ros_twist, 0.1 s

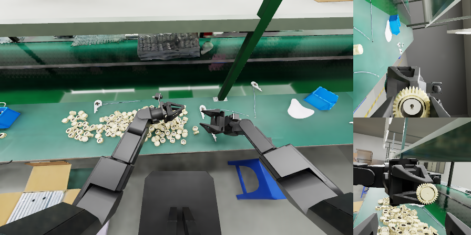R 467 -96 204, 13 93 35, 97 -19 14, 59. L 507 1 216, 28 -96 -1, -14 -5 99, 30. Base. Camera 218 24 641, 50 0 -87, 0 -100 0

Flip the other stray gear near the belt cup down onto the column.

right_twist: {linear: {x: 0.000, y: 0.000, z: 0.000}, angular: {x: 0.00, y: 0.00, z: 0.00}}
right_gripper: {position: 0.060}
left_twist: {linear: {x: -0.048, y: -0.029, z: 0.012}, angular: {x: -0.22, y: 0.03, z: -0.09}}
left_gripper: {position: 0.023}
cmd_vel: {linear: {x: 0.000, y: 0.000}, angular: {z: 0.00}}
